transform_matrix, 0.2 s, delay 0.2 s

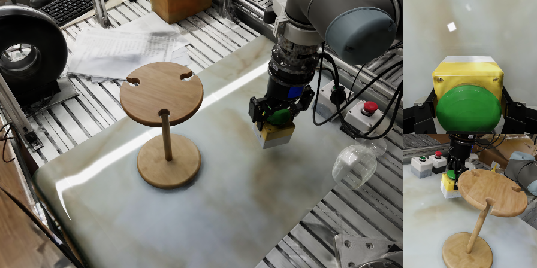R 411 -70 93, 0 0 -100, -41 -91 0, 70. Camera 154 404 718, 44 -41 -80, -66 -75 2
matrix: 0.913 -0.409 -0.001 0.411 -0.409 -0.913 0.000 -0.070 -0.001 0.001 -1.000 0.093; gripper: 0.070

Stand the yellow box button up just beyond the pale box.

matrix: 0.912 -0.409 0.002 0.412 -0.409 -0.912 -0.001 -0.070 0.002 0.000 -1.000 0.098; gripper: 0.030
